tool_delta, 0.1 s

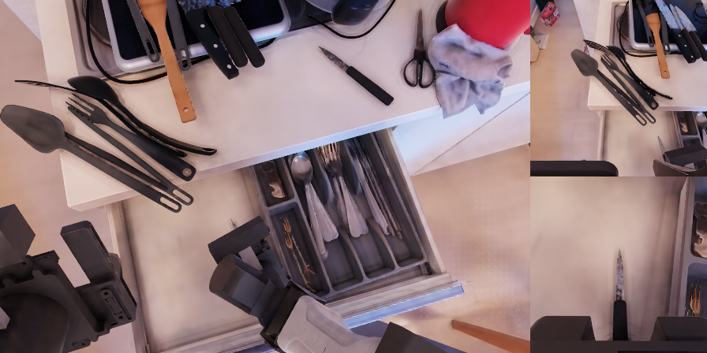R -11 746 13, -25 85 47, 87 -2 49, 14. L -185 397 1, -21 70 68, 96 0 29, 74. Camera 792, 0 97 25, 100 0 0

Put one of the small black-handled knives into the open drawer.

R514495502500505503512 L500500500
